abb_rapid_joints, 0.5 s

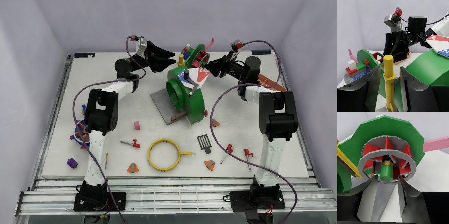R joints 1 122 75 49 -49 20, 547 -153 176, 64 77 2, 73 -61 -30, 33. L joints -14 139 103 83 63 -43, 508 15 265, 9 -94 33, -99 -10 -1, 31. Camera -165 18 971, 51 2 -86, -1 -100 -2
T_ROB_R: MoveAbsJ [1.0,122.1,75.4,49.1,-48.7,19.9], vmax, fine, tool0;
T_ROB_R: g_MoveTo 32.9;
T_ROB_L: MoveAbsJ [-14.2,139.5,103.0,83.1,63.1,-42.9], vmax, fine, tool0;
T_ROB_L: g_MoveTo 31.3;

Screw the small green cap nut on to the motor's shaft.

T_ROB_R: MoveAbsJ [2.0,123.2,75.6,48.8,-47.7,19.1], vmax, fine, tool0;
T_ROB_R: g_MoveTo 32.0;
T_ROB_L: g_MoveTo 31.6;
